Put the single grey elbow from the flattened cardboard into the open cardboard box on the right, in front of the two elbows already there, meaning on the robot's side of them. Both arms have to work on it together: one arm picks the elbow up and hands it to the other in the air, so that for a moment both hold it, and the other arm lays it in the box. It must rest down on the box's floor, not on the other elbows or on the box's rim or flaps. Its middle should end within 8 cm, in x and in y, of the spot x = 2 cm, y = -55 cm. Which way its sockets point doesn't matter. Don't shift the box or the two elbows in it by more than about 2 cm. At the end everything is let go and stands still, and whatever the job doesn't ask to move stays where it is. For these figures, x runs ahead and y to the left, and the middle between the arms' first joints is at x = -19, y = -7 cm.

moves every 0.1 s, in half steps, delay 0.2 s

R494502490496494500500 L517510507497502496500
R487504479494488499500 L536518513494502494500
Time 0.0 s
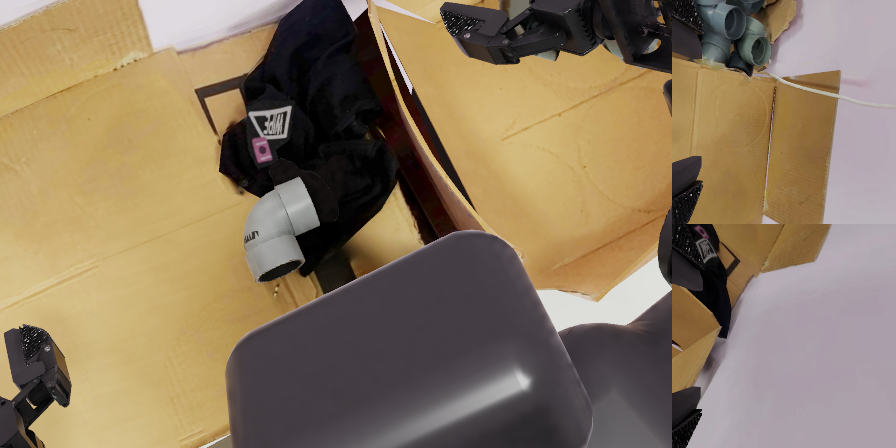C574 R531724373435557550560498580082e606712277 L420728285460560570587500549083e476715179

R482504474492486498500 L554524523493504492500
R479508468488482498500 L562526528494506490500e505512532
R475508463487480499500 L565528527492506489500e505512532
R478508465488482498500 L564534524491504488500
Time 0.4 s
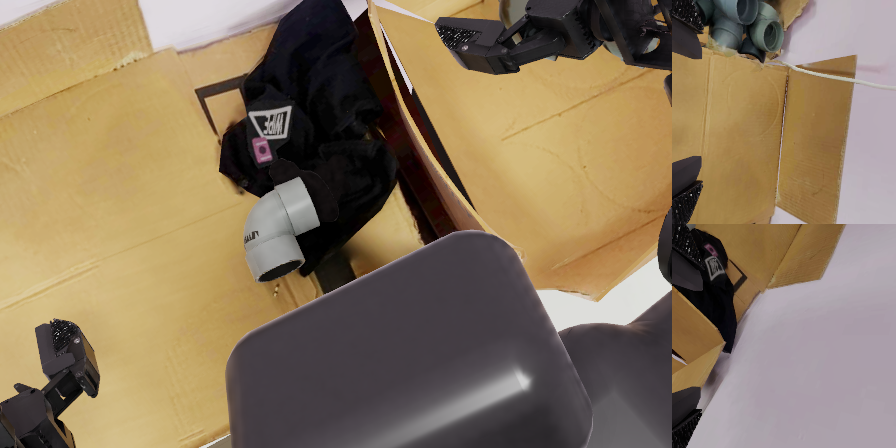C574 R528725369432560542553502585082e608711280 L428732287464565567588499548083e478717184

R476508464488482498500 L564530529492504489500
R475506466489480499500 L566532530492506489500
R476508464487480499500e519482536 L565532527491506488500
R478508465488482498500e515482538 L566532525491506488500e497506526
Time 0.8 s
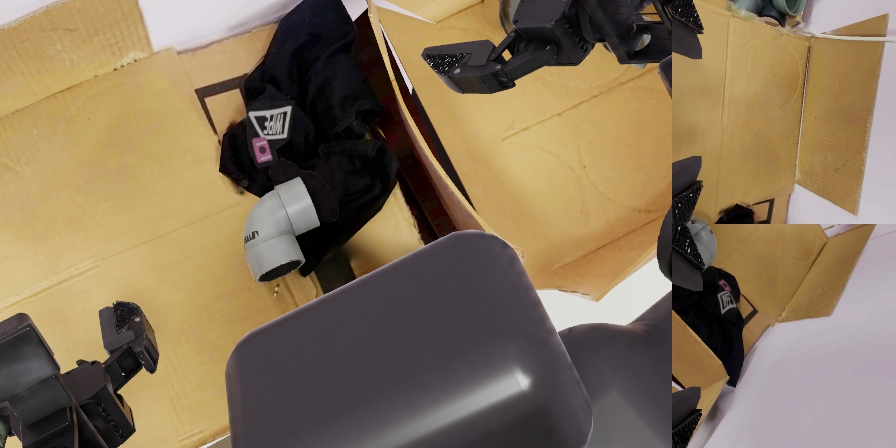C574 R523727361428564526541509591082e610709287 L440738292470571563589496546083e479719190

R481508471489484496500 L565532527493506487500
R476508464488480498500 L565532527492506489500
R476508464487480499500 L565532527491504488500
R478508465487482499500 L567532528491506488500e504504525
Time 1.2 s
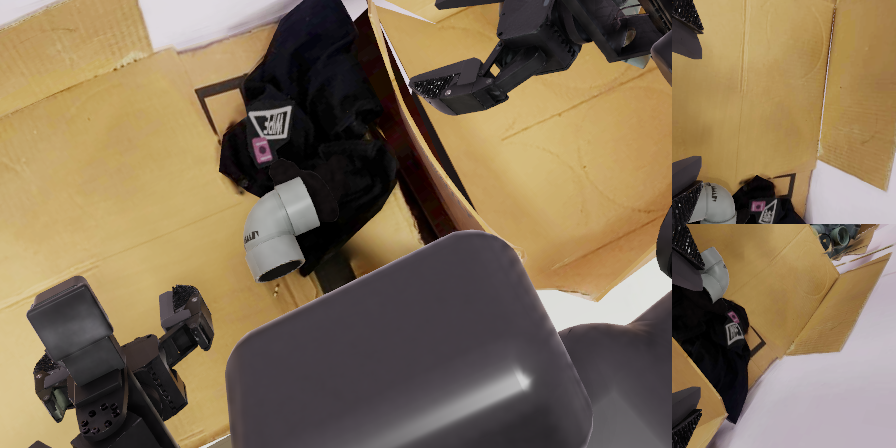C574 R519728354426567510529517594082e612706294 L453745297478577559590492544083e480720195

R478508465488482498500 L566534525492506489500e495502518
R476508464488480498500 L563536523492506489500
R476508464488480498500 L561538522490504490500
R476508464488482498500e503480540 L560536524490504490500e493502521
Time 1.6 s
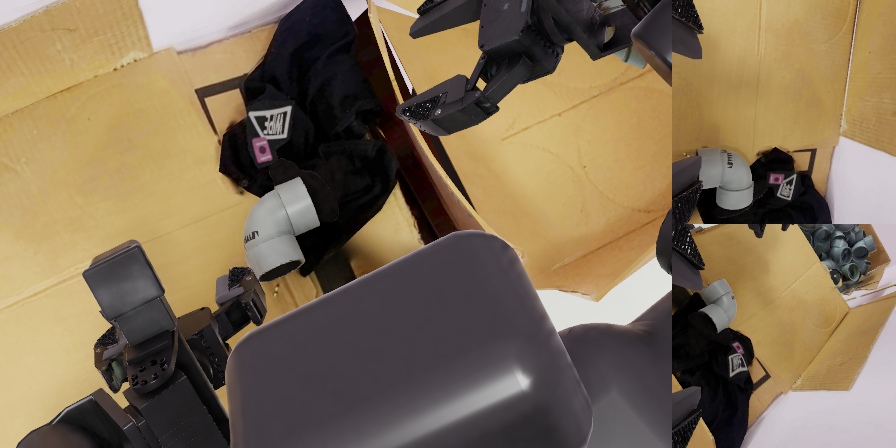C574 R514729346427568494516525595082e613704301 L466752302486582555590488541083e482721200

R477506467489482499500e502480538 L555536521491506491500e474502511
R484506480492486498500 L542534514492506493500
R487506479491488500500 L534528512494504494500
R492504486496494500500 L520514509e472500501
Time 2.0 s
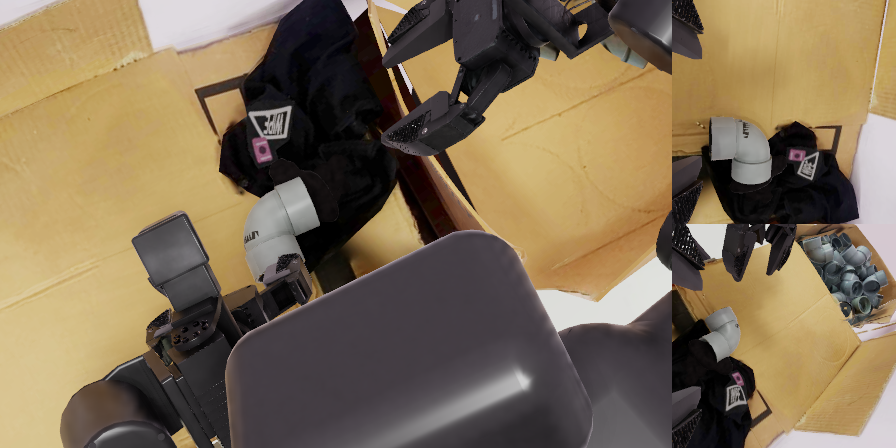C574 R510730340429568479504533594082e612701309 L477759306493587550590484540083e481722204

R494504490497494501500 L517512507497500496500e461500497
R492502489496494500500e504486518 L513518505
R492504489496494498500e505484521 L518516505497502496500
R496504495498496499500 L511514504e467498502
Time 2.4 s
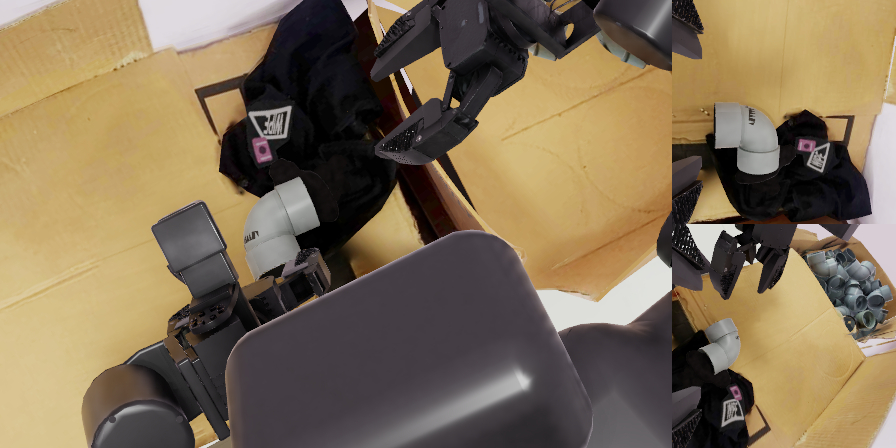C574 R508731336431567472498537593082e612700311 L481763307496588548590482540083e477722205

R495502493497496501500 L509510505498502499500e456498501
R495502493496496500500 L506512501497504501500
R495500493 L510510503496502498500
R495502493498496499500 L510510503
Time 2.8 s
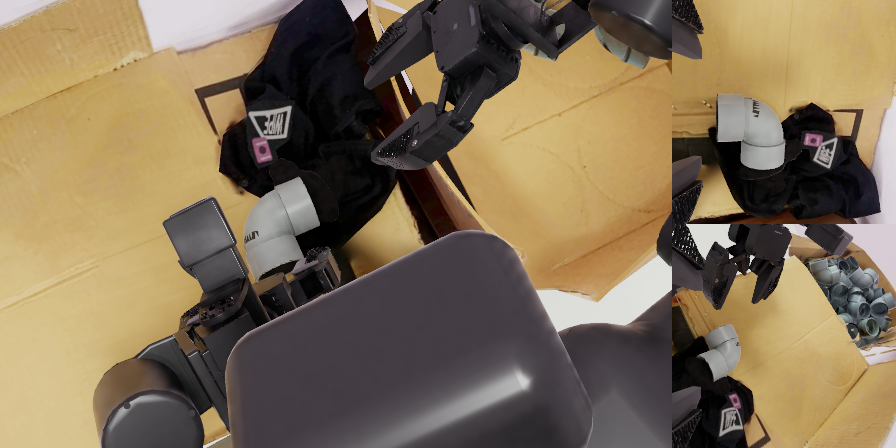C574 R507732335432566469496538592082e612698314 L484766308498589546590482539083e472722205

R496502491e507482516 L509506505e467496502
R498500495e509484512 L505504503e464496499
R503502504
hold
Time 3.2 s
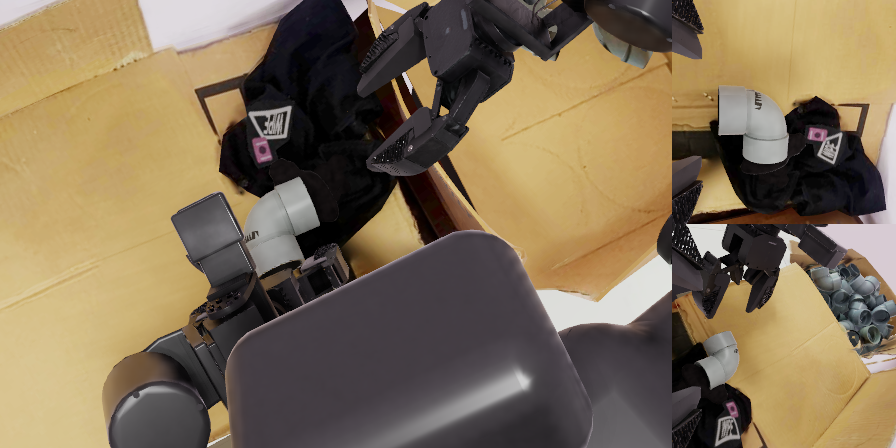C574 R506731333433566467493539592082e612697316 L485767309499589545590481539083e470721206

hold
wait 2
L502516508
L505534519
L505542523
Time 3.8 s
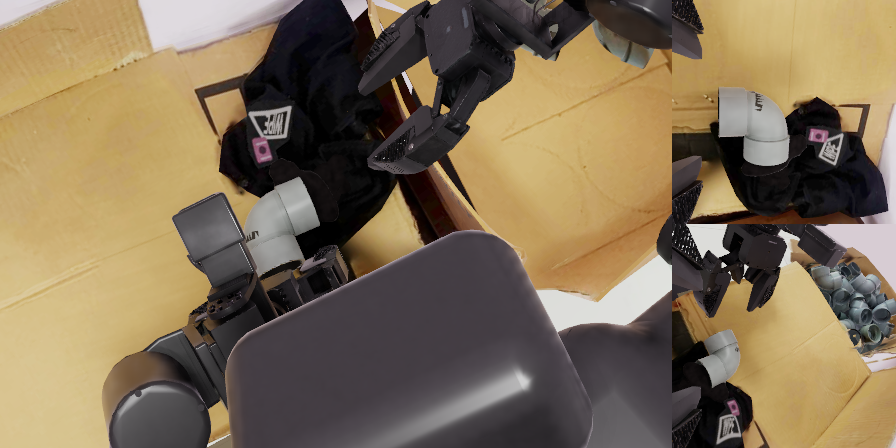C574 R506732334433566467494539592082e613696316 L485768309499589545590481539083e468721206

L505538523e479496513
L504530518e473496512
L499526513500500500489
L500522512500500500489
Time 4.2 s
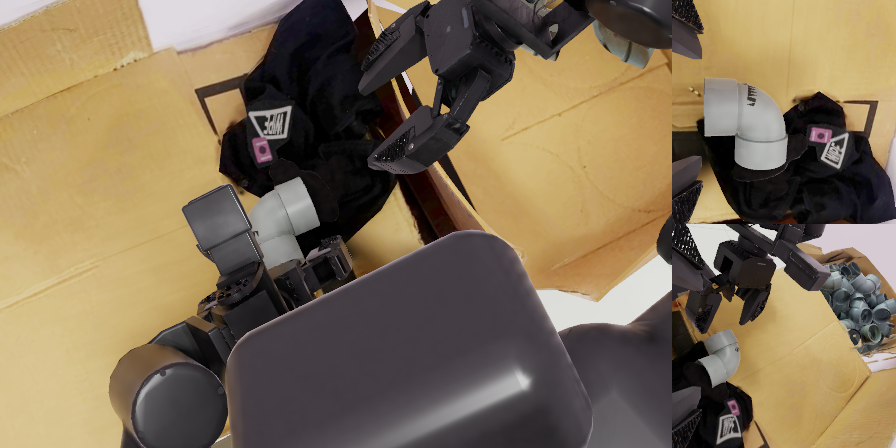C574 R506732334433566467494539592082e613696316 L486775313499589545590481539083e466721208

L500518509500500500491
L502512508501500498495e483496506
L502510508e480496507
L499512506
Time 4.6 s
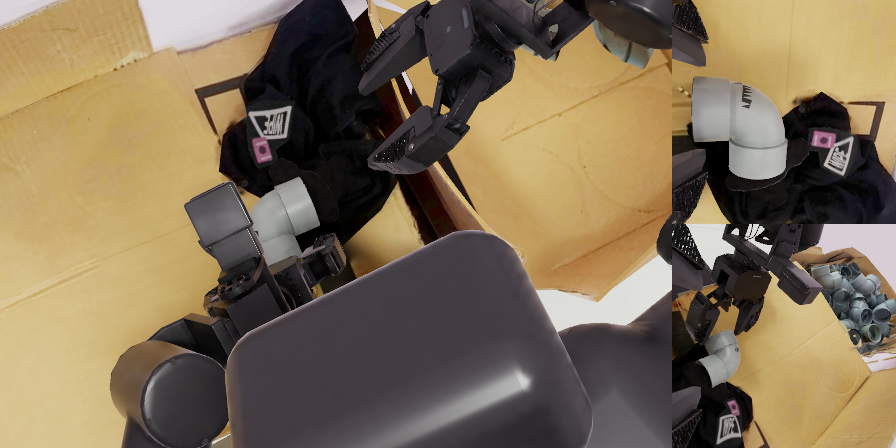C574 R506732334433566467494539592082e613696316 L486780315500589545590480539073e464720210

L501512507
L499508506
L502504505502500501471
L504502505502500501471e484496505
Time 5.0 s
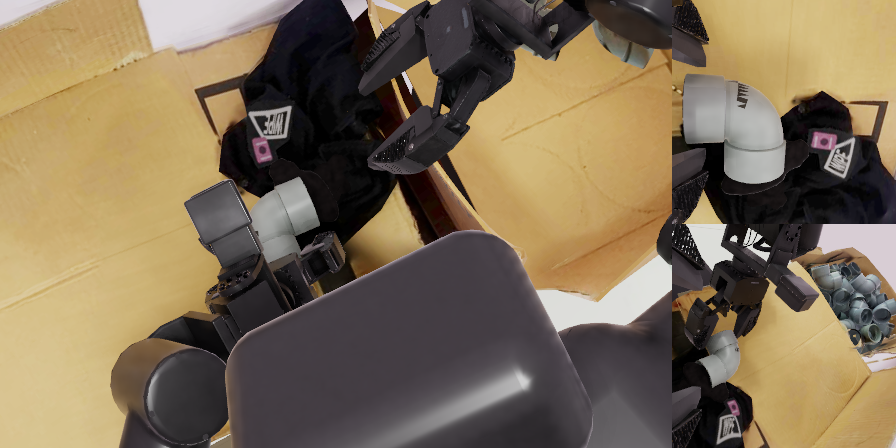C574 R506732334433566467494539592082e613696316 L486782316500589545590480539072e461720211

L504500502500500500476e484496505
L498500499499502502487
L500500500500500500487
L500500500500500500487
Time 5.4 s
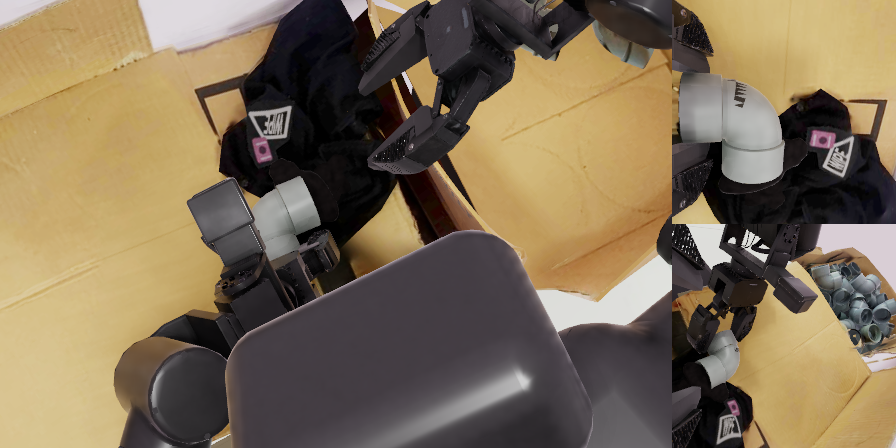C574 R506732334433566467494539592082e613696316 L486782317500589546590480539057e459719211

L500484500503506504490
L499466502506510510490
L498440508512518516490
L499428513514524519490
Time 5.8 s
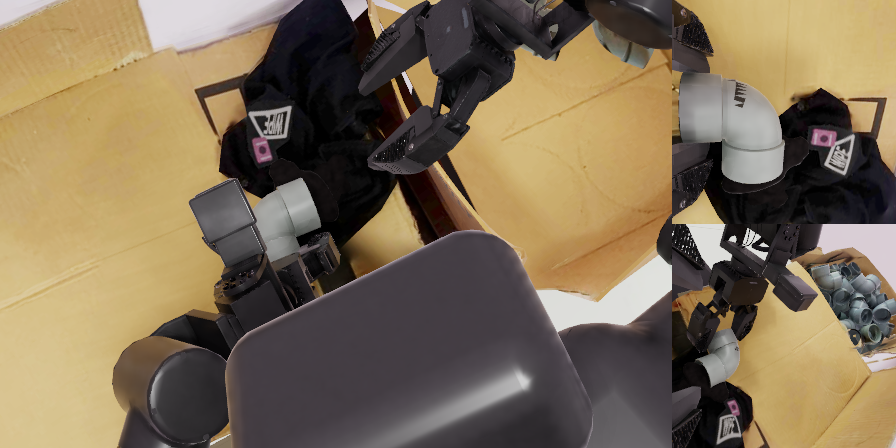C574 R506732334433566467494539592082e613696316 L486781317499589546591482537057e458719211

L497428514516526520490
L497430514516526520490
L497436514515526522490
L498438515515526522490
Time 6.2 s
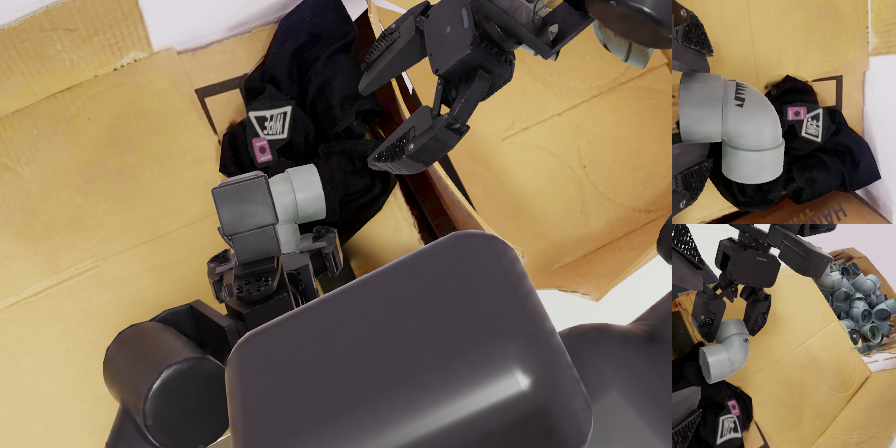C574 R506732334433566467494539592082e613696316 L486768318496584555598492520057e453717212

L498444515516526520490
L497446514516526520490
L495448513515526522490
L498448515515526522490
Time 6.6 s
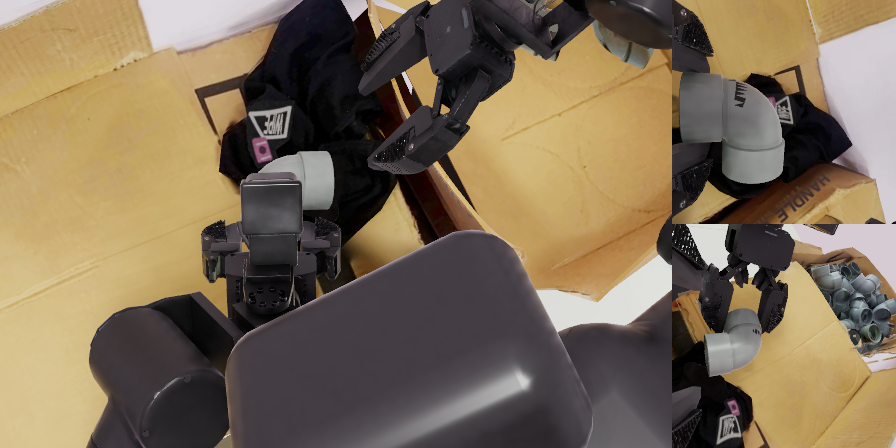C574 R506732334433566467494539592082e613696316 L485757321494577564600506502057e446714215

L498448515516526520490
L498450515516526520490
L496460511511520517490
L500468509508516514490
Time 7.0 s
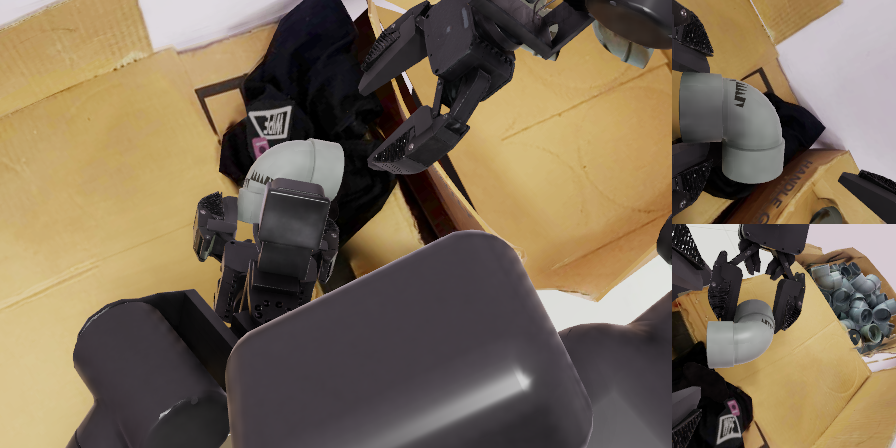C574 R506732334433566467494539592082e613696316 L485748323496569572597521485057e439710218

L502482505505508507490
L499492502
hold
L503496499
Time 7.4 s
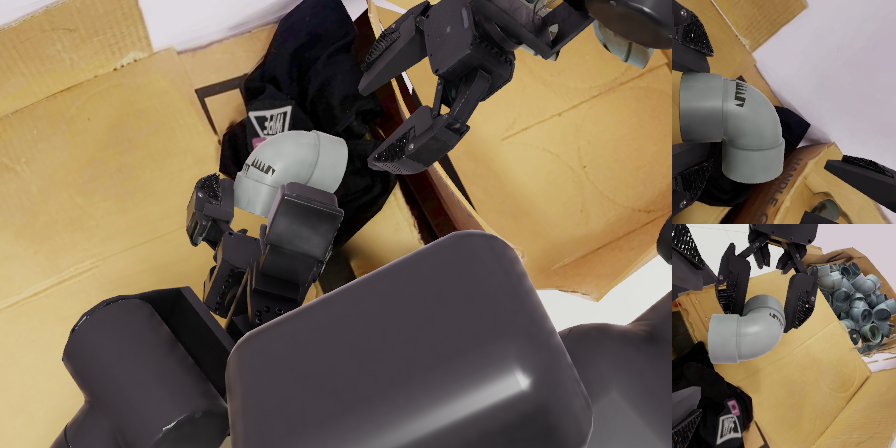C574 R506732334433566467494539592082e613696316 L484743325497565576593530478057e434707220

L503496499
L502496501
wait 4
R488512493496498500500
R475526486494496499500
R468530483496498500495
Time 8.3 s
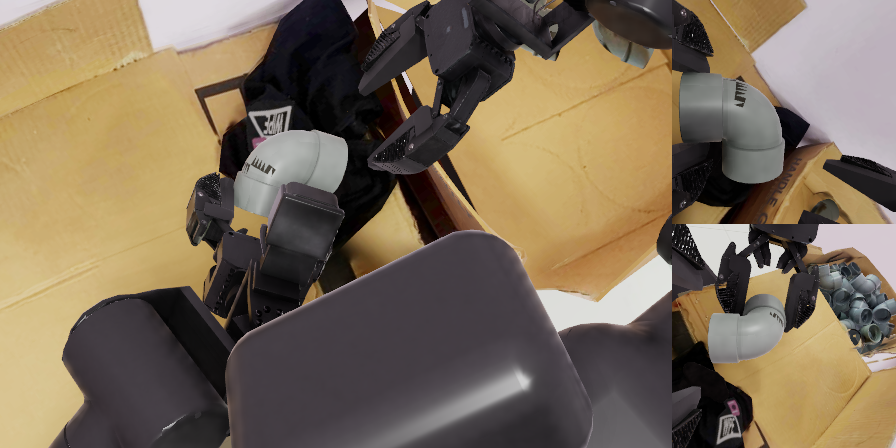C574 R506732333433566467494540592082e612696316 L484743325497565576593530478057e434707220

R469526485497498501495
R475520486e489502508
R485512494e500494509
R489510494500500500493
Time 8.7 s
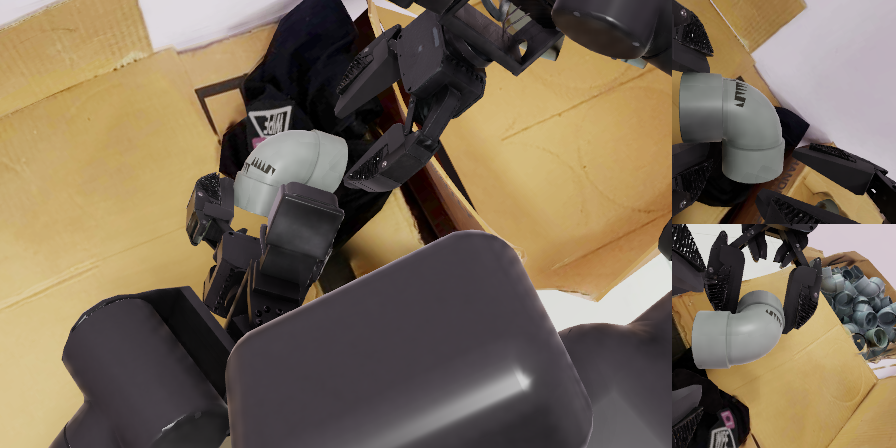C574 R500738330434565463492542590079e609699317 L484742325497565576593530478057e434707220

R487510495500500500494
R488510493499500502495
R489508496
R491510495
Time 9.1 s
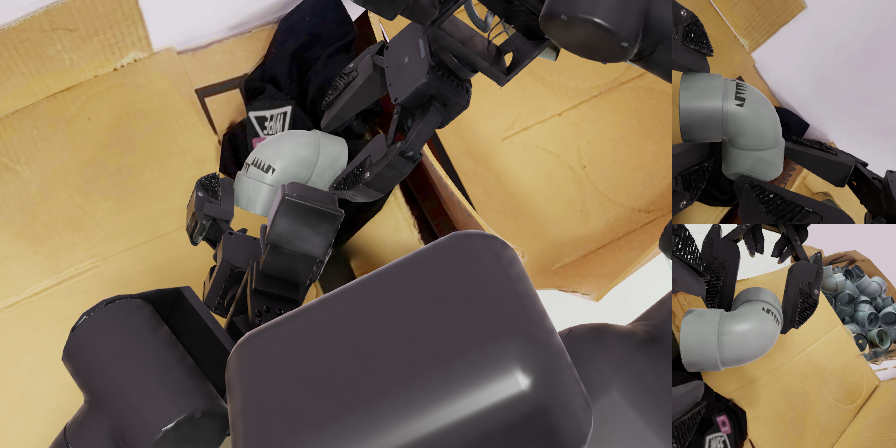C574 R498740329434565463492543590073e608699318 L484742325497565576593530478057e434707220

R489508494e497496510
R489508496e496494511
R494506499
R496502498498500499471
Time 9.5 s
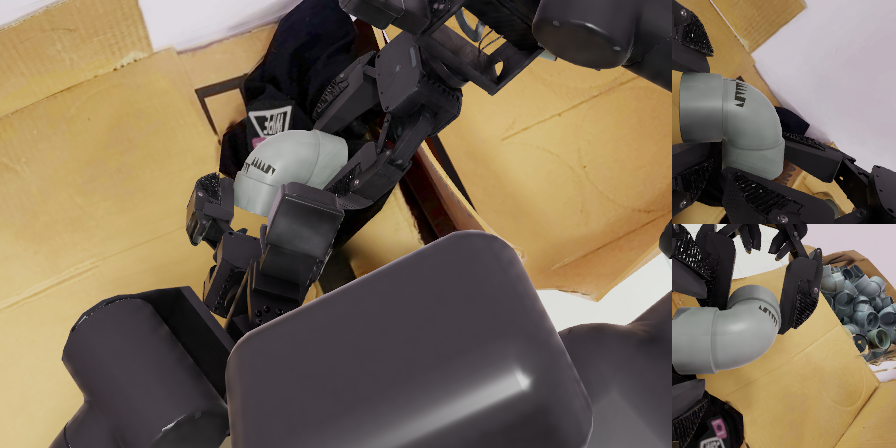C574 R496742328433565463492543590072e607699318 L484742325497565576593530478057e434707220

R497500501500500500471
R497500501500500500476
R498498499500500500486
R498498499500500500486
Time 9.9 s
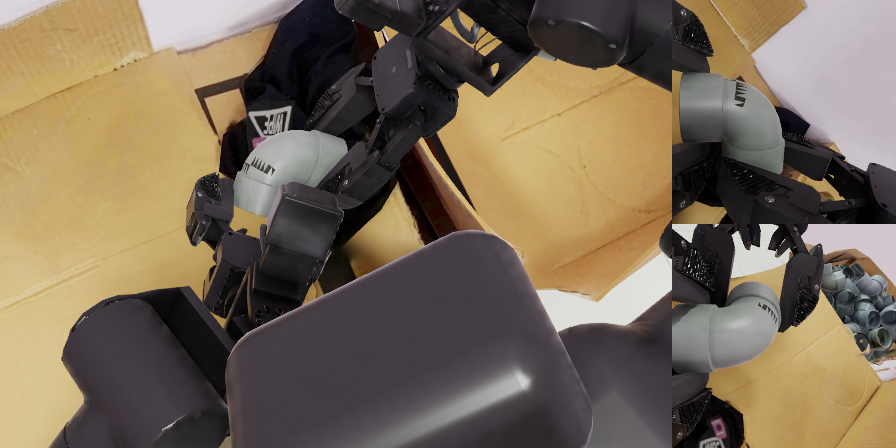C574 R495743328433565463492543590058e607699319 L484743325497565576593530478057e434707220

R498498499500500500486
hold
hold
hold
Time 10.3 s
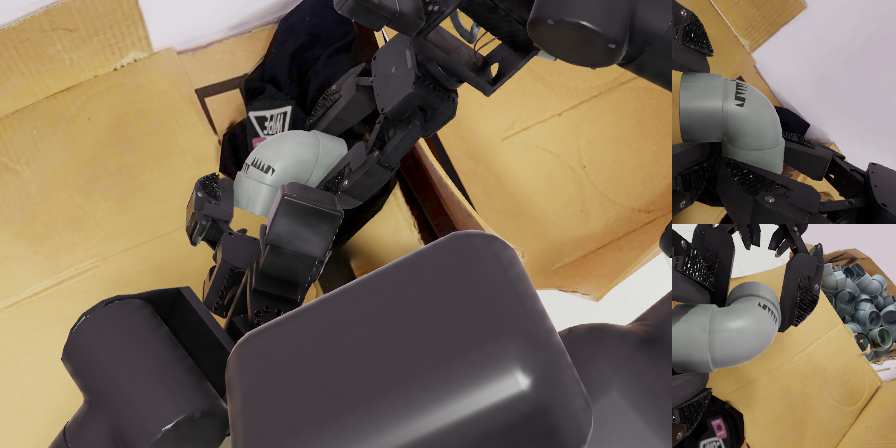C574 R495743328434565463492543590058e607699319 L484743325497565576593530478057e434707220

hold
L501500498500500500527
L501500498500500500527
L501500494500502500523
L499500490500500500511
L493494471
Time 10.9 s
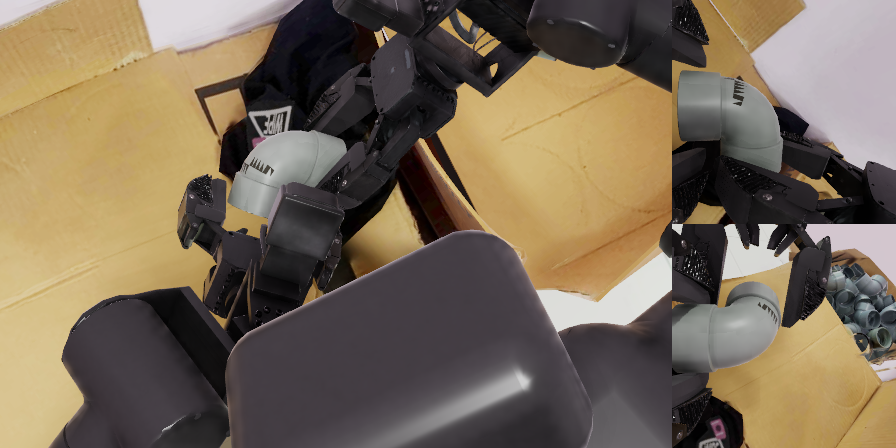C574 R495742328434565463492543590058e607699319 L484742325497565576593530478076e434706219

L492490457
R513498505498504499490e516488500 L491490450
R527496508497510496490e526486494 L491490450
R549496523497520494490 L492492452
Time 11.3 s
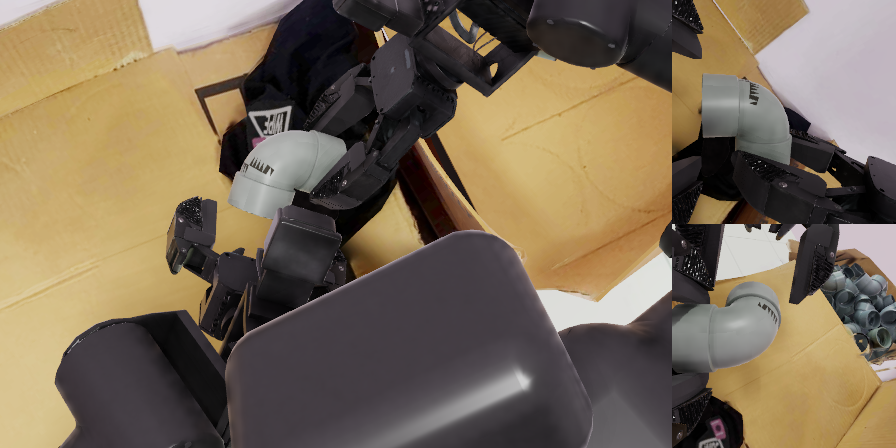C574 R495742328433565463492544590058e607699318 L484740319497564576593530478083e433706215

R563494523493524492490 L492494457
R569494529493526492490 L493494467
R569492529493526492490 L495494472
R569492529494528490490e539482467 L495496479
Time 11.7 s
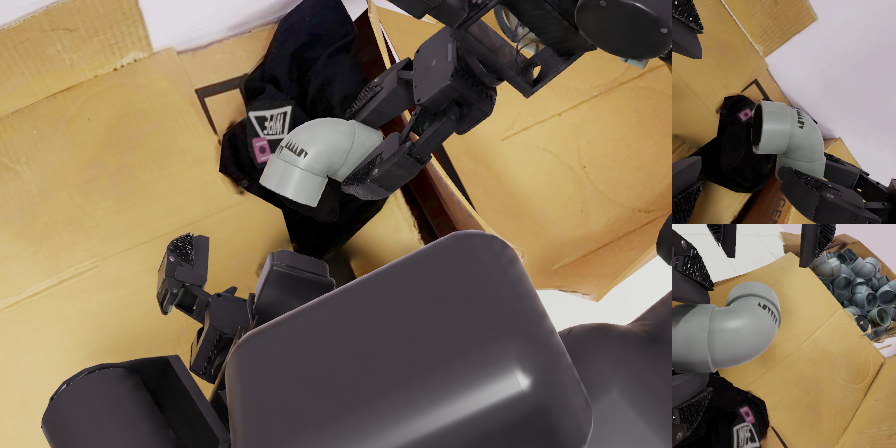C574 R505741331432566469506547588058e613697314 L482738310497565576593530478083e430704208

R569490529494528490490e539478471 L495500484
R573494533494526490490 L495500488
R572494531491528491490 L496500491
R569494529491528491490 L498500495
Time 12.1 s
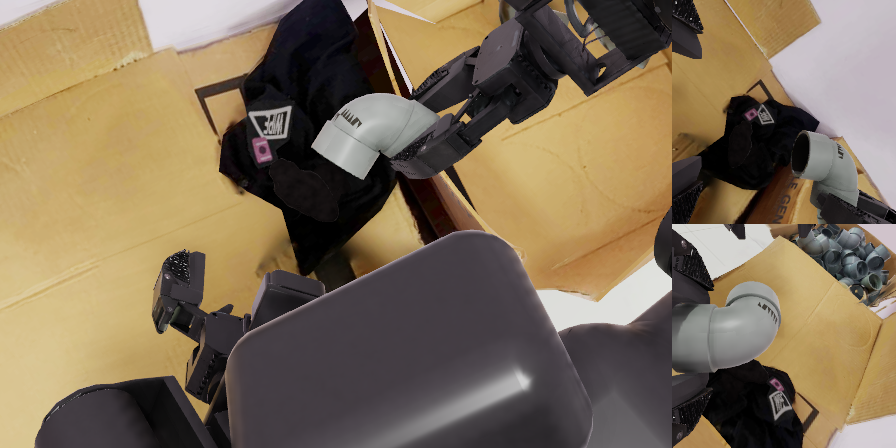C574 R518739335431569478525551583058e620695307 L482737307497565576593530478083e429703204

R569492531493528492490e527482472 L497502496
R569492531493528492490e539468476 Le491492500
R577496531492528489490 Le490492501
R576498528492526489490 L498504499
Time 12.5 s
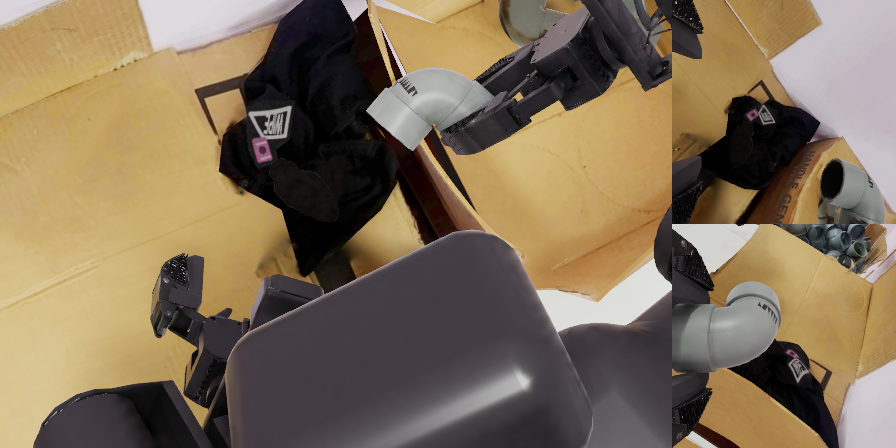C574 R531737340432572486542554573058e624694300 L482737306497565576593530478083e429702204

R573500529493528492490e540454474
R573504529493528492490e545444472
R575510525492526489490
R574516523492526489490
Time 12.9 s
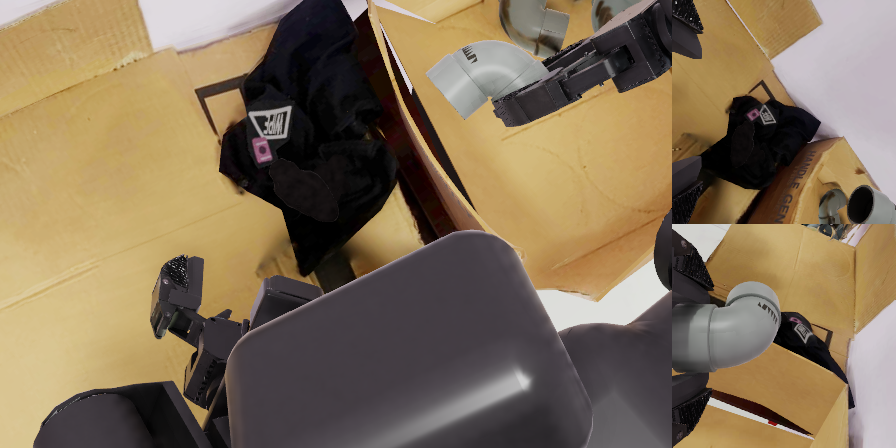C574 R545736345434575495558554561058e630688295 L482737306497565576593530478083e428702204

R572518524491526491490e529454477
R567524523491526491490e529450480
R569532520491524491490
R562542516493520492490
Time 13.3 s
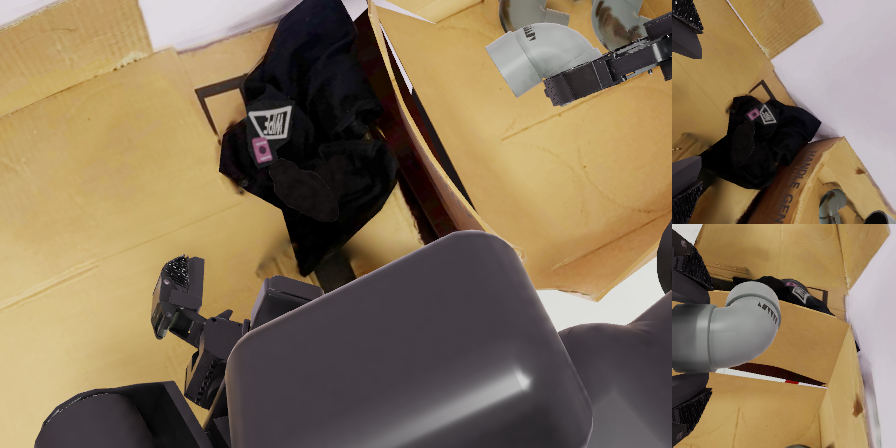C574 R559739350439579502571553546058e636680290 L482737306497565576593530478083e428702204

R557546518495520493490e512472486
R545552513496516495490e514470492
R546562507494514494490 Le491492500
R537566504493512496490 Le490492501
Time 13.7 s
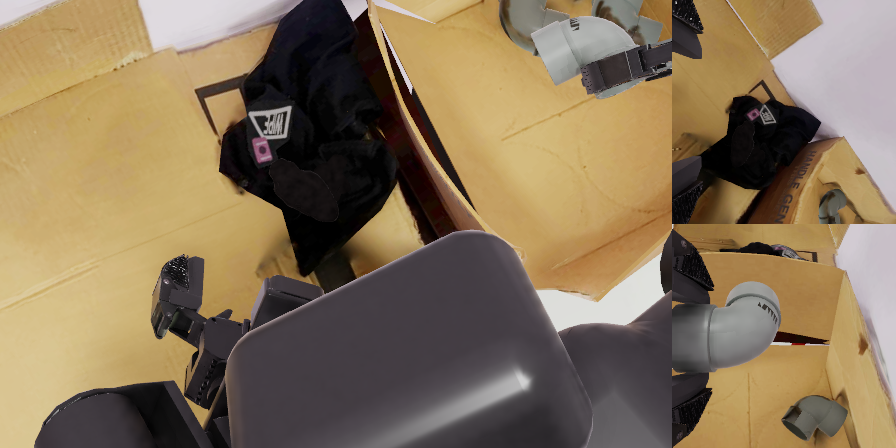C574 R570747354444582508579551534058e638676287 L482737306497565576593530478083e428701204

R529566505495510497490
R521568503496506498490
R518570501498504499490
R512570500
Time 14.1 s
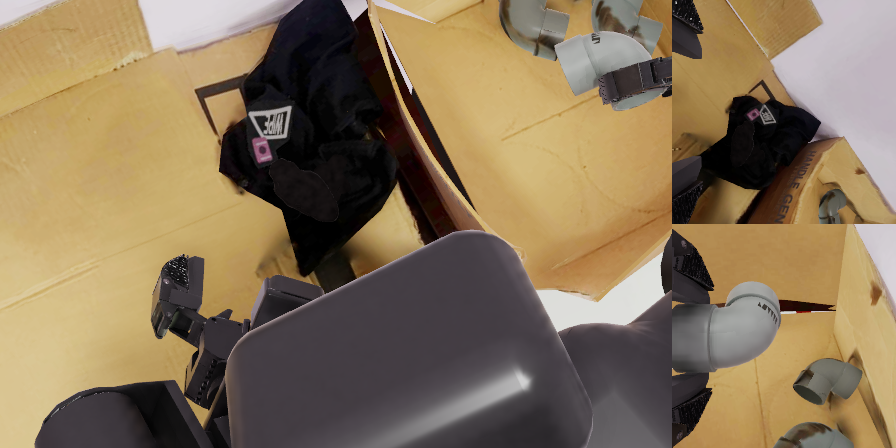C574 R577760356447584510583549526058e638676287 L482737306497565576593530478083e427701205

R508570498498504499490
R506570497
R505572496
R505568496
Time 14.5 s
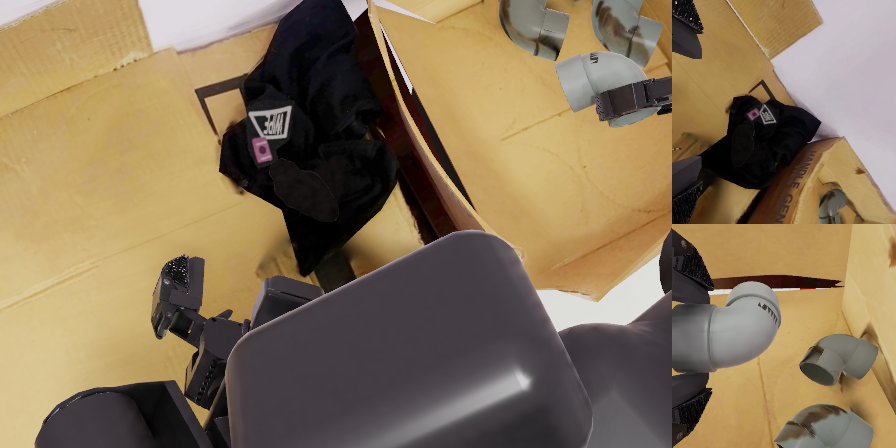C574 R579774356448585511584549524058e636680288 L482737306497565576593530478083e427701205

R504556497
R505544498
R503526499
R503522499
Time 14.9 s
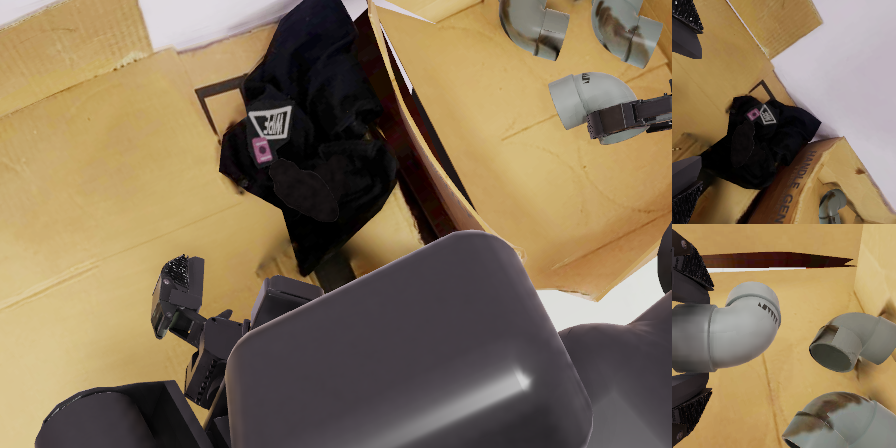C574 R580786356448585510584549524058e634684289 L482737306497565576593530478083e427701205

R504522502
R505522498
R504518500
R504516500 Le493492501
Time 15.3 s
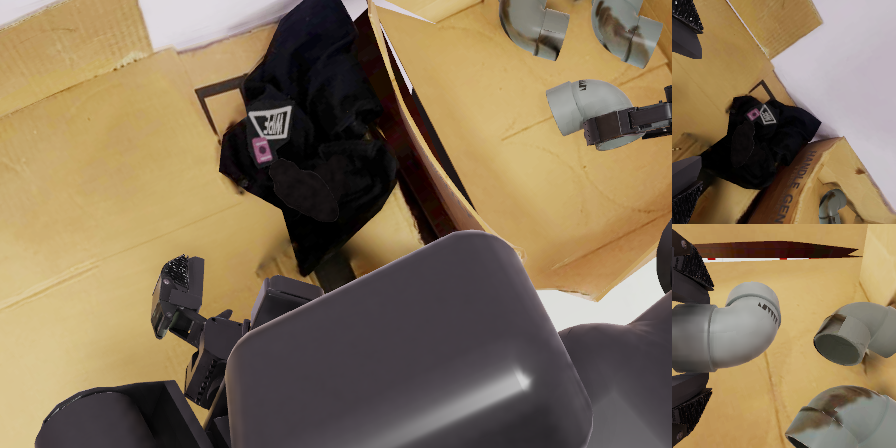C574 R580791356448585510584549524058e633686290 L482737306497565576593530478083e427700205

R504514500 Le492492502
R503514499
R502514501
R503512499
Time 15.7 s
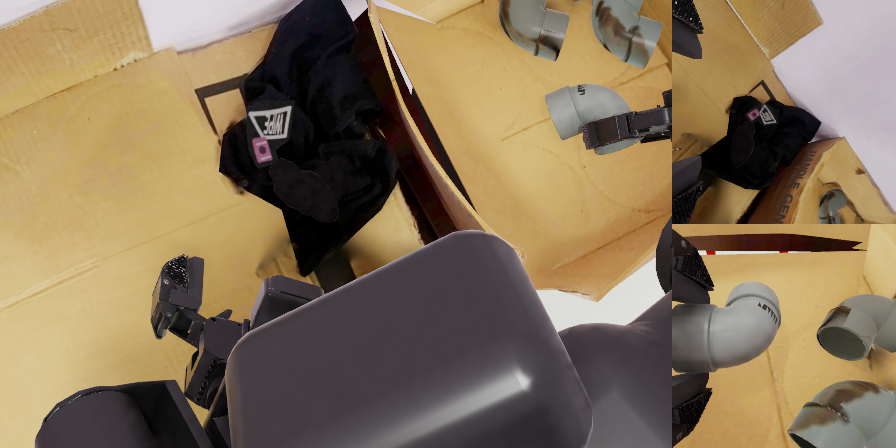C574 R580794356448585510584549524058e632687291 L482737306497565576593530478083e426700205

R504506500
R505504498
R505504498
R505504498
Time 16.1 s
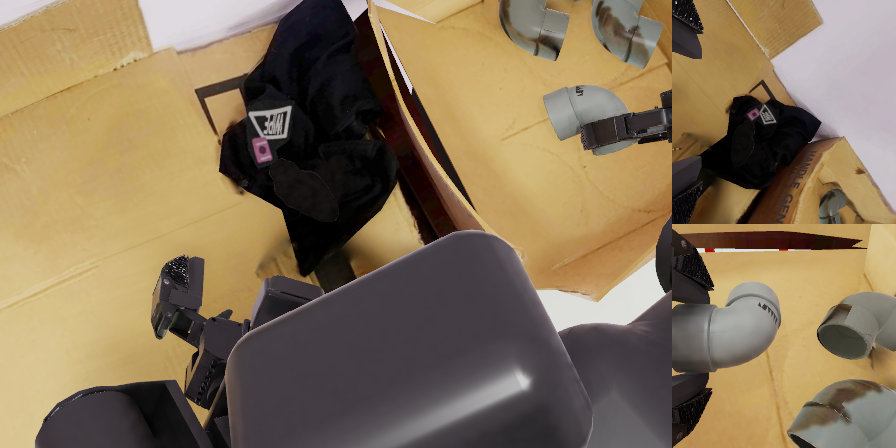C574 R580795356447584510584549524058e631687292 L482737306497565576593530478083e426700205

R505504498
R505504498
R505504498
R505504498
R505508498498500499514
R507510499
R509512500
R508512502500500500496
R506508501500500500514
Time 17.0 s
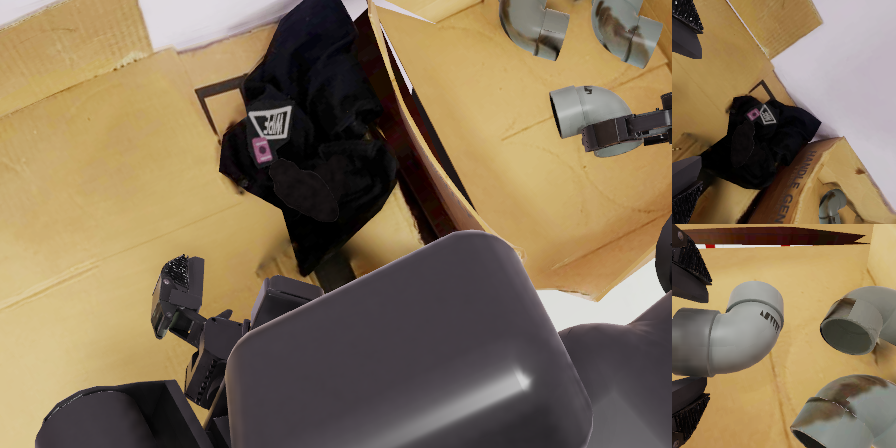C574 R581797356448585510584549523067e631688292 L482737306497565576593530478083e426700205

R502502501500500500514
R501500503500500500514
R502500501500500500508
hold
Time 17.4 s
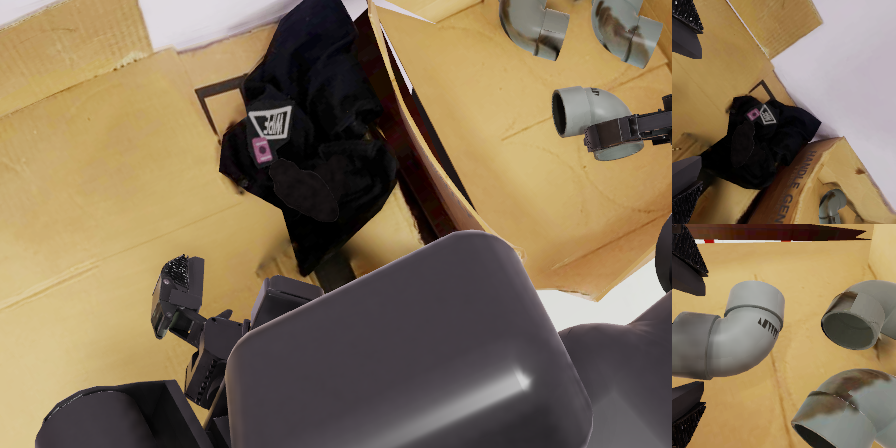C574 R581798356447585510584549523078e631688293 L482737306497565576593530478083e426700205

hold
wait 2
R505484498
R508468498
R504438500
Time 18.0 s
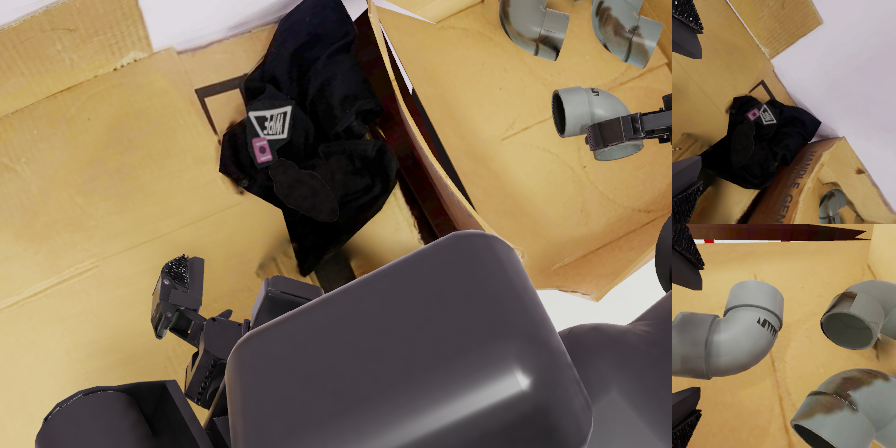C574 R582797356447585510584549523083e631687292 L482737306497565576593530478083e426700205

R498416499
R493402501
R488398500
R487398499
